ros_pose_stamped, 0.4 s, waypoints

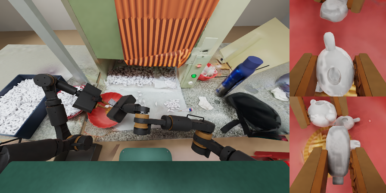R 409 189 92, 37 65 -67, 86 -50 0, 11. L 422 238 84, -13 -73 -67, -99 17 1, 18. Base. Head 0 57. Camera 147 2 610, 54 0 -84, 0 -100 -1
right_pose: {position: {x: 0.4088, y: 0.1893, z: 0.0919}, orientation: {x: -0.792, y: -0.454, z: -0.353, w: 0.205}}
right_gripper: {position: 0.0110}
left_pose: {position: {x: 0.4217, y: 0.2382, z: 0.0836}, orientation: {x: 0.591, y: -0.698, z: 0.258, w: 0.311}}
left_gripper: {position: 0.0180}
base: {forward: 0.0000, left: 0.0000, turn_left: 0.000}
head: {pan: 0.000, tilt: 1.001}

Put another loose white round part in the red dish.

right_pose: {position: {x: 0.4093, y: 0.1966, z: 0.0885}, orientation: {x: -0.793, y: -0.453, z: -0.352, w: 0.206}}
right_gripper: {position: 0.0048}
left_pose: {position: {x: 0.4214, y: 0.2393, z: 0.0832}, orientation: {x: 0.593, y: -0.697, z: 0.257, w: 0.311}}
left_gripper: {position: 0.0121}
base: {forward: 0.0000, left: 0.0000, turn_left: -0.001}
head: {pan: 0.000, tilt: 0.999}
